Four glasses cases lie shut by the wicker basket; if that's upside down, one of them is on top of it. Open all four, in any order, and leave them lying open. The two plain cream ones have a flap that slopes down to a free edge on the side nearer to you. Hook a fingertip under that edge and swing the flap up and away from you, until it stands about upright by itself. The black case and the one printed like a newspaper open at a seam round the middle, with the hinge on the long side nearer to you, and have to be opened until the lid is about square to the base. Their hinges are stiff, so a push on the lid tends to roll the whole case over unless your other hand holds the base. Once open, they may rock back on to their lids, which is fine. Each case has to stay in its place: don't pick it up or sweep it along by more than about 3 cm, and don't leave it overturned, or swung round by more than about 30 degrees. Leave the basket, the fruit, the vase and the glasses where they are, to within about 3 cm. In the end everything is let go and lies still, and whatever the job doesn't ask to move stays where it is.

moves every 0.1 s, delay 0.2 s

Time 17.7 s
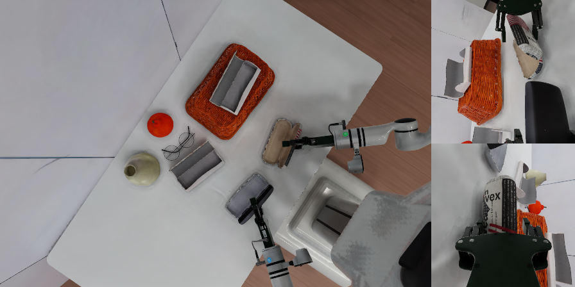C587 R556734262410543488456412519062e668661272 L532735218476542587536587468063e581663120

R518497498497500490500 L504497482491501495500
R523490500498500492500 L506490477493502497500
R530484505498500493500 L504484470494501497500
R533479512498500494500 L500477467496500498500
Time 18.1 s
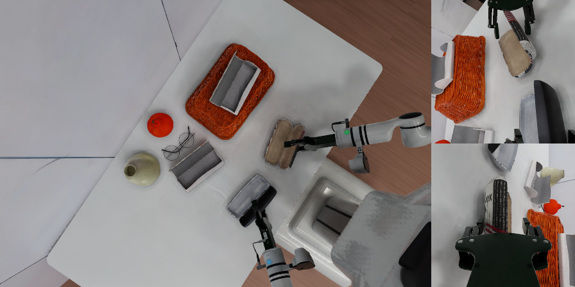C587 R560733261418555485442421523062e670653281 L534734213482556581546578457063e568654108

R530477519498500492500 L493476466494500497500
R526477522498500490500 L491476468492500494500
R515486515500499494500 L490486481494502498500
R508498506 L494498491497502501500
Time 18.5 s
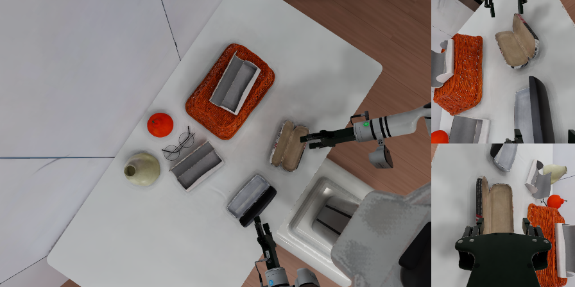C587 R570723265424562482436428527062e675640288 L535724202485562577551572452063e560640098

R503502500 L500501498
hold
R502501500
R502501500
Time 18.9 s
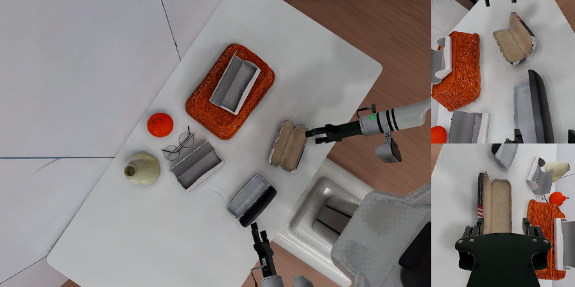C587 R573721268426565482433430526062e675633293 L532722199487565575550570449063e553633097

hold
hold
hold
hold
hold
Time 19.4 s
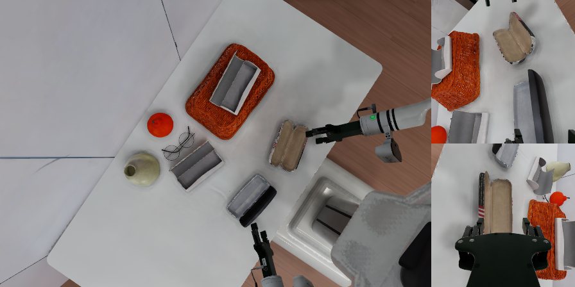C587 R573721268426565482433431526062e675633293 L532722199487565575550570449063e553633097

hold
hold
hold
hold
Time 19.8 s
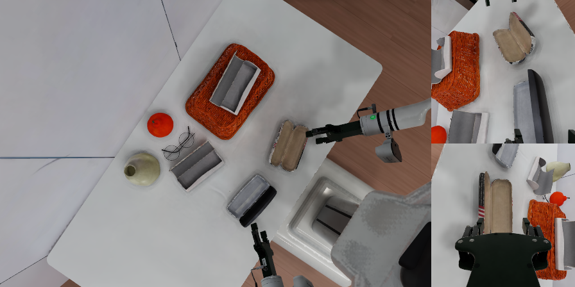C587 R573721268426565482433431526062e675633293 L532722198487565575551569449063e553633097

hold
hold
hold
hold
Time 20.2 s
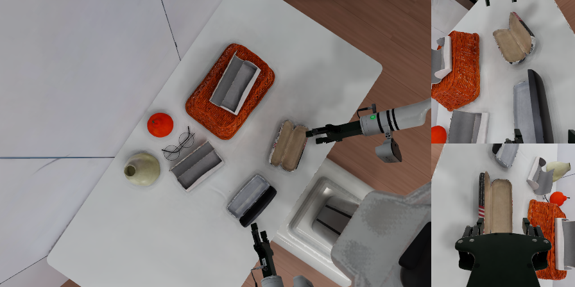C587 R573721268426565482433431526062e675633293 L532722198487565575551569449063e553633097

done
